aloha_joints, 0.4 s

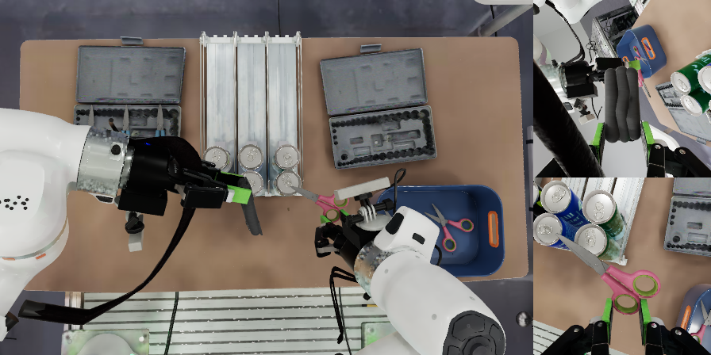R joints 10 -31 25 -148 19 139 7, 391 -143 188, 31 20 -93, 25 -96 -12, 34. L joints -40 -4 22 -121 -72 106 -134, 450 29 303, -19 -92 -35, 44 24 -87, 43. Camera 442 1 856, 5 -3 -100, -1 -100 3
[-0.707, -0.069, 0.382, -2.111, -1.255, 1.844, -2.344, 0.51, 0.168, -0.549, 0.432, -2.588, 0.339, 2.433, 0.122, 0.40]

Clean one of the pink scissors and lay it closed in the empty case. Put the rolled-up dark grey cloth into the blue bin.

[-0.657, -0.293, 0.405, -2.303, -1.179, 1.796, -2.333, 0.03, -0.058, -0.314, 0.434, -2.424, 0.241, 2.301, 0.466, 0.00]
